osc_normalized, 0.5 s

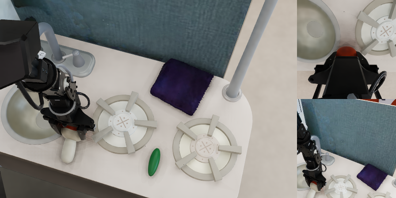R 235 39 38, -8 -2 -100, -2 -100 2, 41. Camera 12 -168 721, 42 10 -90, 24 -97 0

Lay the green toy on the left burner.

[-0.004, 0.001, 0.000, -0.012, 0.002, 0.011, -0.99]
